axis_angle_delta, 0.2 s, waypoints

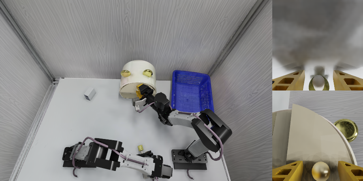R 338 -5 195, 72 69 -12, 19 -2 98, 43. L 0 -42 15, 41 13 -90, -28 96 1, 35. Camera -103 18 930, 51 -1 -86, 2 -100 3

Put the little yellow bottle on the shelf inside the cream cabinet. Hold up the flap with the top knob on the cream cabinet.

right position: 0.0 0.0 0.0; rotation: 0.66 -0.75 0.00 0.1; gripper: 4.4
left position: 0.0 0.0 0.0; rotation: -0.01 -0.89 -0.47 0.1; gripper: 3.4
